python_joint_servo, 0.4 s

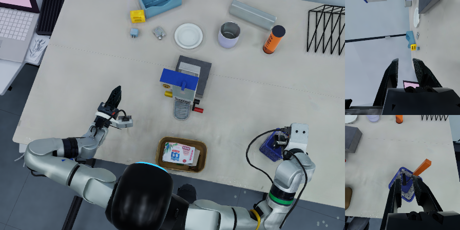R joints -27 -70 -20 -2 20 84 51, 303 -343 146, 67 10 -74, 15 -99 0, 22. L joints -35 93 -69 -44 3 45 38, 311 205 150, 99 -13 -7, -6 10 -99, 29. Camera -1 -63 1130, 27 8 -96, 26 -96 0
right.servo_j([-0.472, -1.220, -0.353, -0.030, 0.347, 1.459, 0.889])
right.gripper.move(0.022)
left.servo_j([-0.609, 1.629, -1.208, -0.767, 0.059, 0.789, 0.660])
left.gripper.move(0.029)

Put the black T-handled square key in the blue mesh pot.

right.servo_j([-0.547, -1.319, -0.305, 0.000, 0.383, 1.518, 0.954])
left.gripper.move(0.030)
